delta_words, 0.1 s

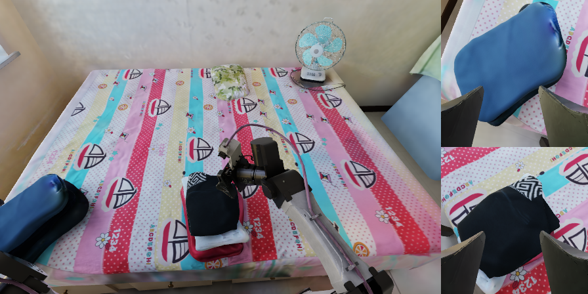R 7 582 404, -76 47 45, 49 -3 87, 68. L -724 608 322, -31 60 74, 91 -3 41, 69. Camera 894, 0 73 68, 100 1 0

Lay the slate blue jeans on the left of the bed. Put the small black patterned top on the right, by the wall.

R left 24 down 70 away 11 tipnear 3 cw 4 close 10 L left 19 down 63 away 39 tipnear 5 cw 2 tipright 1 close 11
